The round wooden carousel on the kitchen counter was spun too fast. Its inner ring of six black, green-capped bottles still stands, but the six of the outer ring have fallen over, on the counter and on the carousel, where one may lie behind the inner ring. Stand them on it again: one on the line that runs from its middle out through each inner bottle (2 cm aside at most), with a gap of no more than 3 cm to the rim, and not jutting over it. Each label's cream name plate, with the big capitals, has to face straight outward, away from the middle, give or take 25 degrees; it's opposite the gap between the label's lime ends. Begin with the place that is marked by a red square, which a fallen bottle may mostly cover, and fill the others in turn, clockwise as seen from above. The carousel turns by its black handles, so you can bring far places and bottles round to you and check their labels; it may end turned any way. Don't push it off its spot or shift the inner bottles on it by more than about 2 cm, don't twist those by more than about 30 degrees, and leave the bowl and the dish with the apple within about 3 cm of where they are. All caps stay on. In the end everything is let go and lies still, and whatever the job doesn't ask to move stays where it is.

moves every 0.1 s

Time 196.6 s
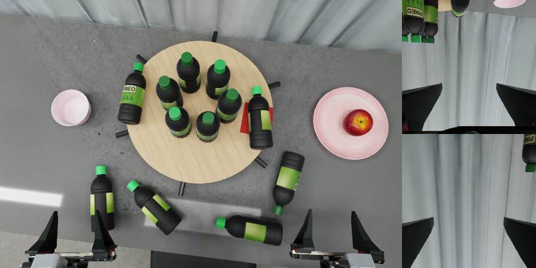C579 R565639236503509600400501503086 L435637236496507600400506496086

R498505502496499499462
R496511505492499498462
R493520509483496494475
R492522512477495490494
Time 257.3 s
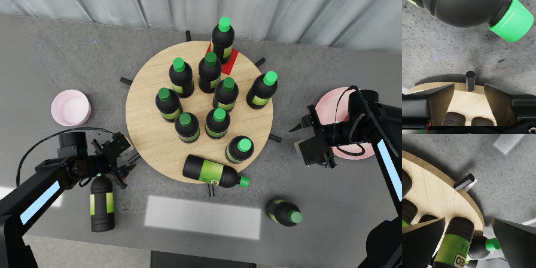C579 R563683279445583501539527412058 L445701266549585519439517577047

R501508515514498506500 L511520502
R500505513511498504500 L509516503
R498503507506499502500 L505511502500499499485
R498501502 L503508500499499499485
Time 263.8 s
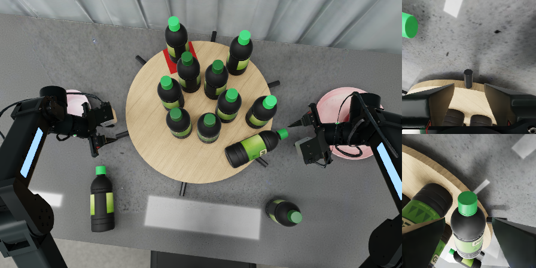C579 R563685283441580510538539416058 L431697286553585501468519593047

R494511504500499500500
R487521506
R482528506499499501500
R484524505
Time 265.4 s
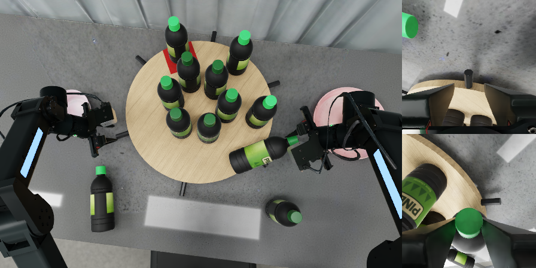C579 R556674277450587501544526414030 L431697286553585501468519593047

R465446500480505486490
R466459503485506478490
R472472500490507474490
R482479495498506471490
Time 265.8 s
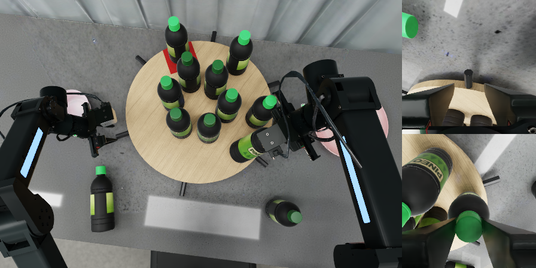C579 R544661279479597491546502411029 L431697286553585501468519593047

R486480493504505470490
R488478493510503470490
R489477495513502471490
R483477494512498479490
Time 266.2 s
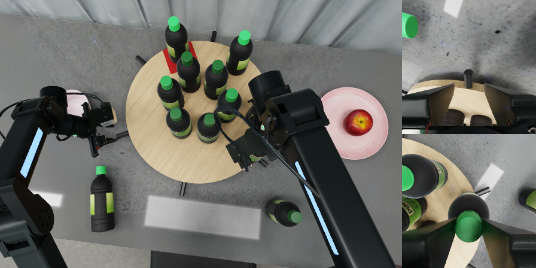C579 R537656275515599502545495411029 L431697286553585501468519593047

R478477493510494485490
R465484488507482493490
R455491483504472497490
R455496484503471498490
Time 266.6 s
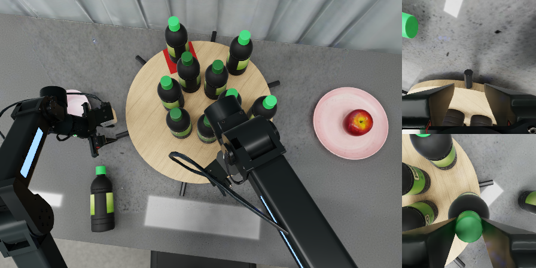C579 R523653268521597511565495424029 L431697286553585501468519593047

R458498488503474499490
R471496494504483499490
R484493499505490499490
R496491503505496499490
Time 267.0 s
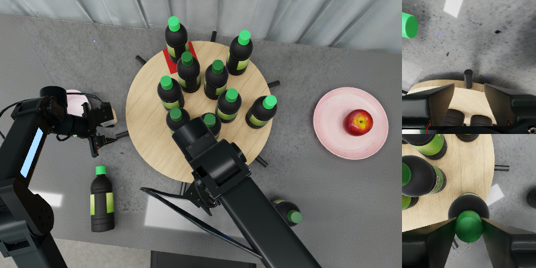C579 R511655263517598515579496439029 L431697286553585501468519593047

R501490505504498498490
R504491506504499498490
R504491506504499498490
R503491506504500498490
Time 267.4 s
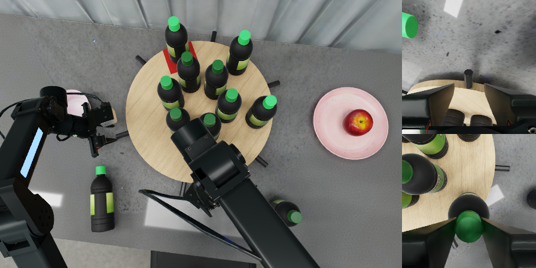C579 R511655263517597515579496439029 L431697286553585501468519593047

R503491506504500499490
R503492505503500499490
R501495503
R501497502
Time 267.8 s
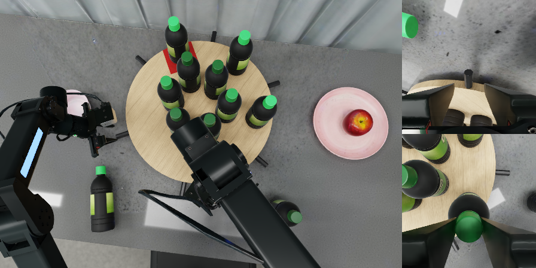C579 R512653264517597518579497439029 L431697286553585501468519593047

hold
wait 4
R499504501500497500490
R497507502500493500490
R497510503500492501490
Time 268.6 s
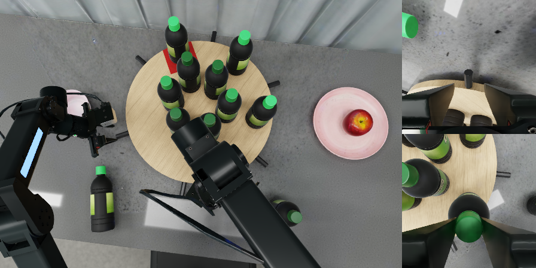C579 R512654264517597519582496443029 L431697286553585501468519593047

R497511503500493501490
R497510501500496501490
R497510500
R498509499
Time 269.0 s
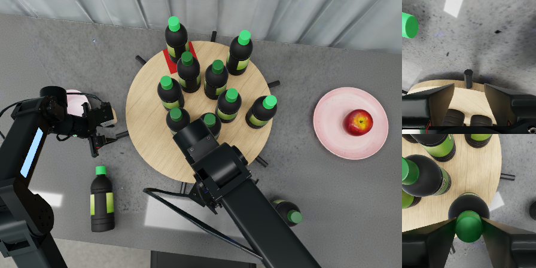C579 R512657265516597520585497447029 L431697286553585501468519593047

R498509499
R498508499
R498506500
R498505500500500501530
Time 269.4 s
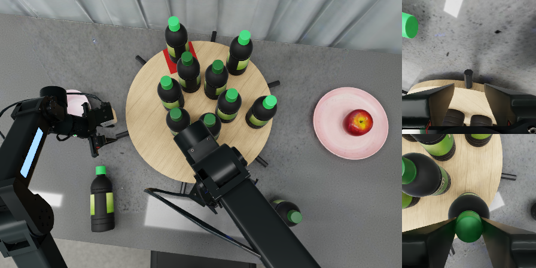C579 R512658265516597520585497447033 L431697286553585501468519593047

R498504499500500501530
R496496496499499501521
R495492491497499501500
R499480483493498502500
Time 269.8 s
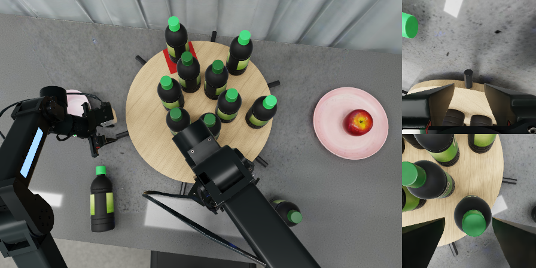C579 R511653266515596523585499447058 L431697286553585501468519593047

R504473477489497503500
R521486465483494505500
R537503457479493507500
R550518453477491509500
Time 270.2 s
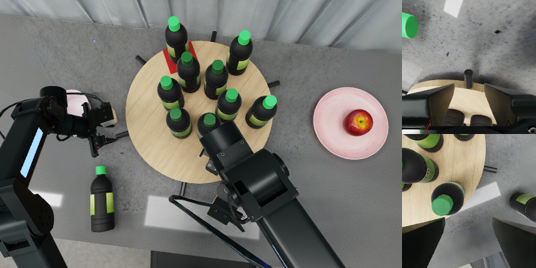C579 R523646256509599509588496452058 L431697286553585501468519593047

R552525453477490510500
R553527454479489511500
R552527454480489512500
R546522457483491511500
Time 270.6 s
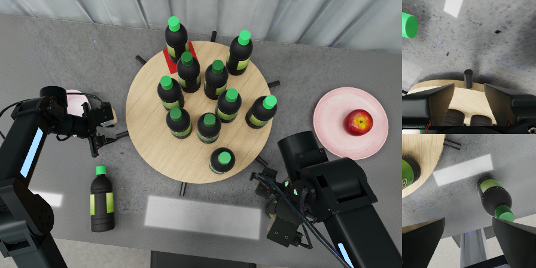C579 R546653242500599487592495462058 L431697286553585501468519593047

R540518460485492510500
R525512470489494508500
R515509477492496506500
R503506485495498505500
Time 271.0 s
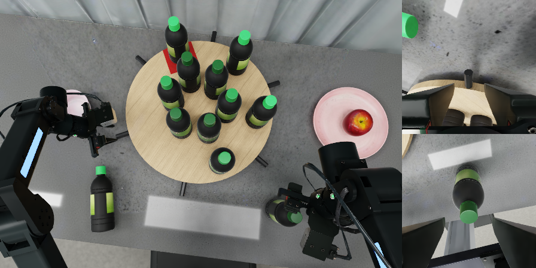C579 R557656234496598478595497468058 L431697286553585501468519593047

R497505489495499504500
R494505492496500504500
R494505493495500503500
R494505493495500503500
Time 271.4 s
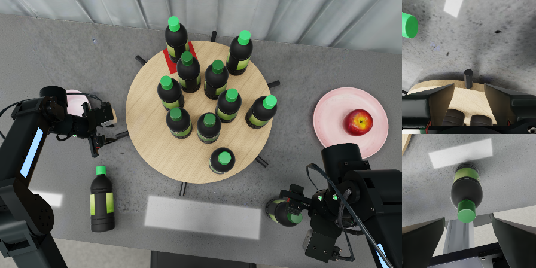C579 R558656233495597477595498469058 L431697286553585501468519593047

R495504493496500503500
R496503494497500502500
R498502496
R499501498
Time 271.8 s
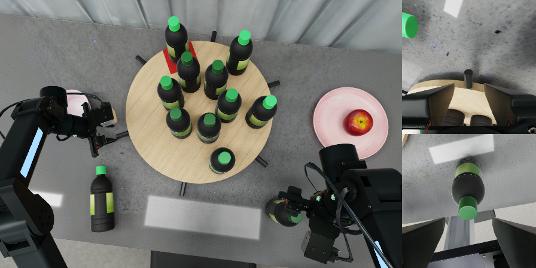C579 R557657232493597475595498469058 L431697286553585501468519593047

hold
hold
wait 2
R499507498 L504505499
R498513496 L508511497500499500500
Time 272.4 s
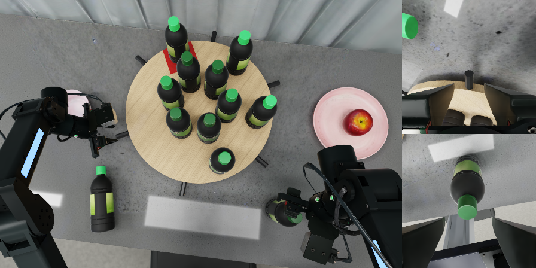C579 R557658231493596473595498469058 L432698286553585501468519593047

R498523496 L512517498
R497529497 L513518501
R497525499 L511516503
R498518501 L509516501
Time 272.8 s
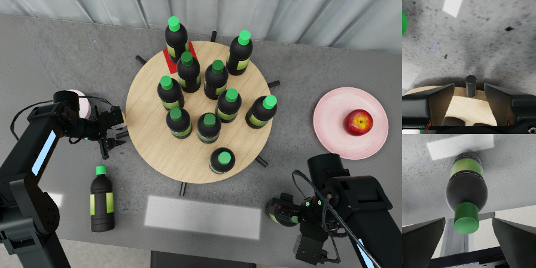C579 R556667228493596472595498470058 L436704285553585502468518593047

R499510502502501500486 L506512501500499499485
R500505502502501500486 L504507501500499499485
R500502503502501500460 L502504500500499499468
R500500503501501500460 L501503499500499500476
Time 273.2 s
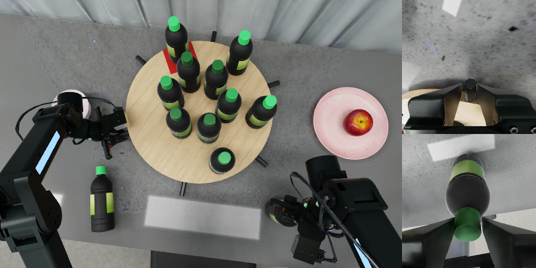C579 R555670228493596473595499469031 L437706286553585503467518593019

R500500503501501500468 L501503499499500500486
R501500502501501499472 L501502498499500500494
R501500502501501499472 L501502498498500500494
R501500502501501499472 L501502498499500500494
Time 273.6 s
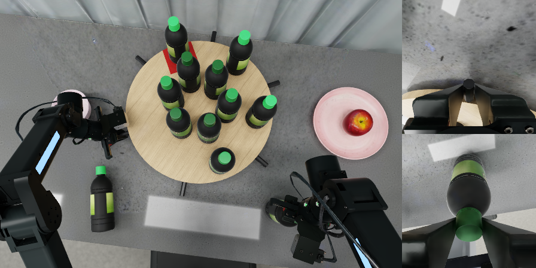C579 R555670228493596473595499469029 L437706286553585503467517593016

R501500502 L502502496499499500490
R501500502 L503502494499498500490
R501491502 L505502488499495500490
R501483502 L507502483499493500490
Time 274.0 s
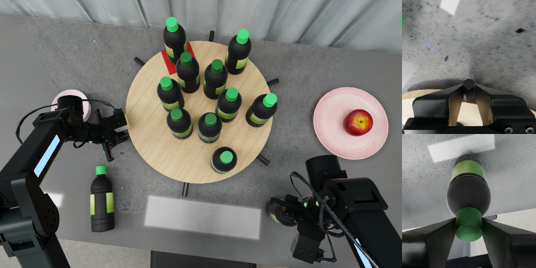C579 R556669229493596474595498468029 L438706284553585506463517591016

R500478500 L509502478499490500504
R498477496 L511502476498489500500
R498485493497500502490 L513502475498488500490
R498491494 L514501474498487500490
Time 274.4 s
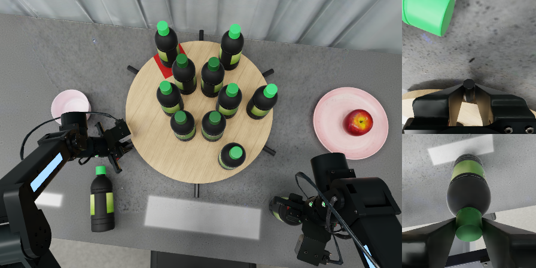C579 R556663229494597475595498468029 L442706276552585513451517585016

R498495496 L517501472498486500504
R497495497 L519501471498485500500
R497496497 L521501471498485500490
R497496497 L522501472498484500490
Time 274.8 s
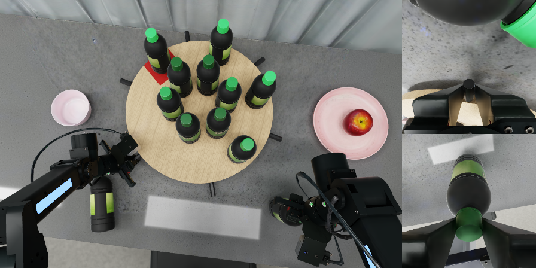C579 R556663229494597475595498468029 L449706266548585522436517575016

R498497497 L524501473499484500504
R499497498 L524501474499484500500
L525501477499485500490
L525500478499485500490
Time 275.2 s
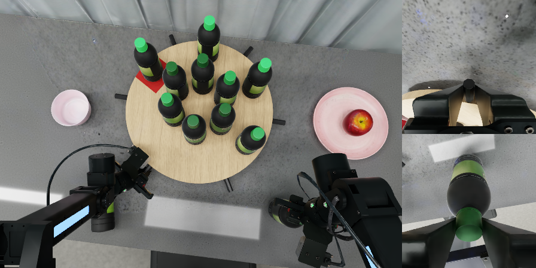C579 R556662228493596474595499468029 L458706258543585531422517561016

L525500480499485500504
L526500481499485500500
L526500483499486499490
L526500484499486499490
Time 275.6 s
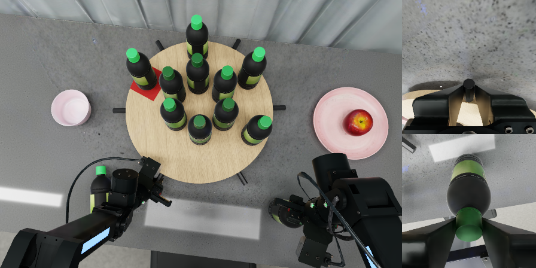C579 R556662228493596474595499468029 L468706252536585538413516546016

L527500486499485499504
L528500486499485499500
L528500488500485499490
L527500489500486499490
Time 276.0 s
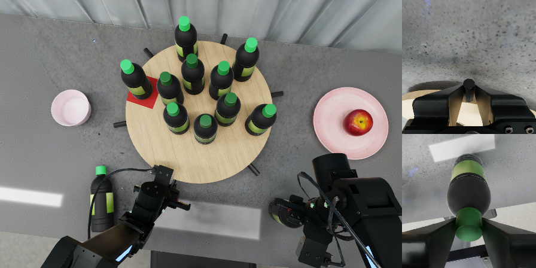C579 R556662228493596474595499468029 L478706247528585544406516530016

L523500492500488499504
L518500494499490499500
L512500496499493499490
L508500497499495499490
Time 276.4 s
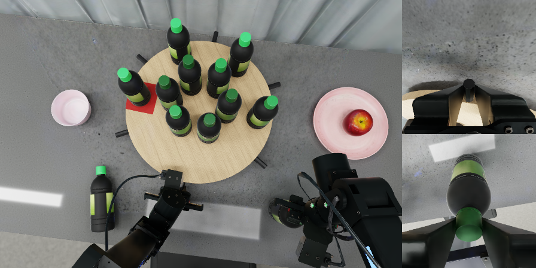C579 R556662228493596474595499468029 L484706246524585547403516520016

L504500498500497499524
L502500499500499499524
L500498501501499500518
L500496506
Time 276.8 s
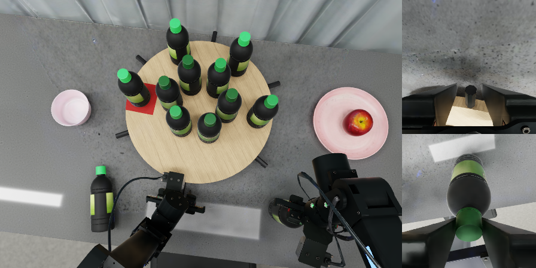C579 R556662228493596474595499468029 L485708243524587544403517518038

L500495507503499500500
L500495508503499500500
L500495507503499500500
L498488502
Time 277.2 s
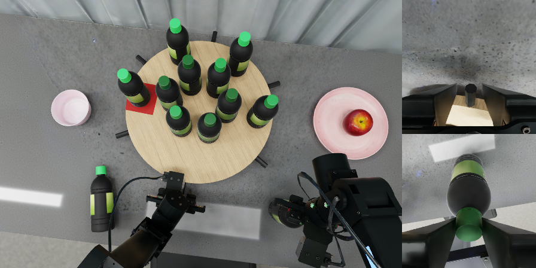C579 R556662228493596474595499468029 L485707244524586545403517518039

L496483497
L486476493497498502519
L477472491492496504519
L462479504485494506511
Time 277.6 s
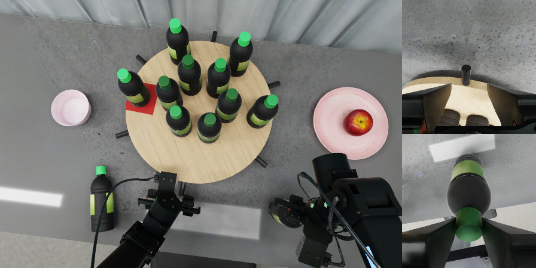C579 R556662228493596474595499468029 L480697244520588544402516513056

L452490515479494508500
L443496521475494508500
L441498518474496507500
L438501512472496506500
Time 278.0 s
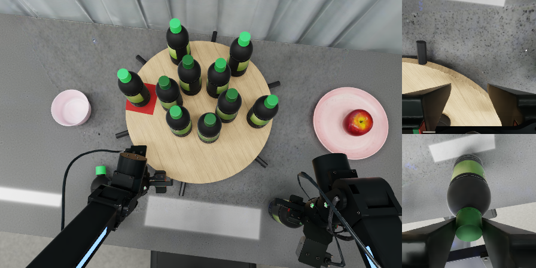C579 R556662228493596474595499468029 L458694255509598520400510499057

L437501509472496506500
L437501505473497505500
L436502501474497505500
L442501499477498504500
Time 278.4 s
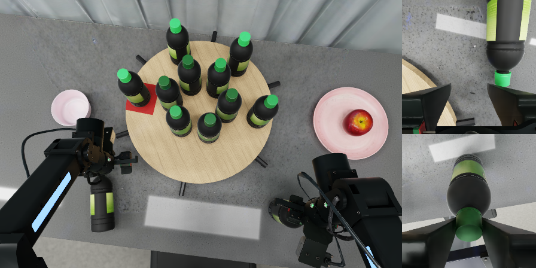C579 R556662228493596474595499468029 L433694260503600491401502489057

L450500498480499503500
L468499497485500501500
L481499496489500499500
L493499495493501498500
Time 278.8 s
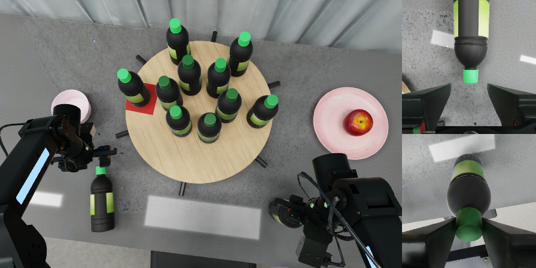C579 R556662228493596474595499468029 L420694261502597477401499488057

L498500495496500499500
L502500495497500499500
L502501496
L502501496
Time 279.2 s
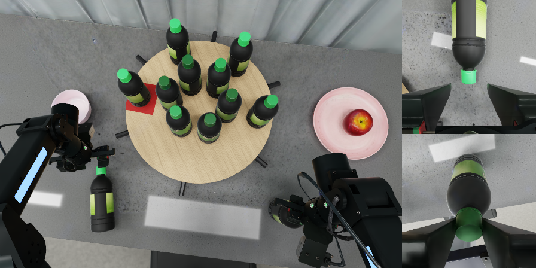C579 R556662228493596474595499468029 L420694260502597476401499488057

L502501496
L502500497
L502500498
hold
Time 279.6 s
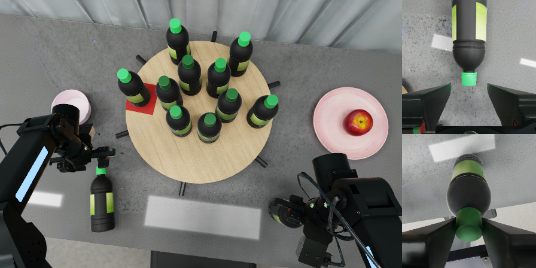C579 R556662228493596474595499468029 L420694260502597474401499488057

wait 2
R495499505500503500490
R490498509500505500490
R478495520500515500490
R469492527500524500490
